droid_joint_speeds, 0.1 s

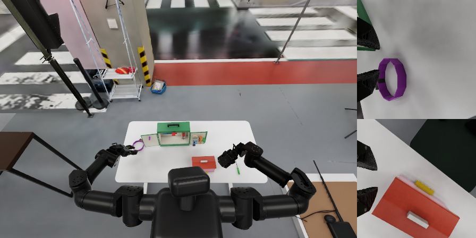R joints -44 -80 58 -123 7 1 67, 350 -266 135, 3 24 -97, 79 59 17, 30. L joints -42 77 -63 -86 -124 -19 29, 493 412 71, 49 -41 -77, 63 77 0, 37. Camera -114 14 1263, 62 3 -79, 2 -100 -2

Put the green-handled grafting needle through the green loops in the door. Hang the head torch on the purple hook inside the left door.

[0.05, -0.22, 0.08, 0.00, 0.57, -0.56, -0.20, 0.68, 0.00, 0.00, 0.00, 0.00, 0.00, 0.00, 0.00, 0.61]
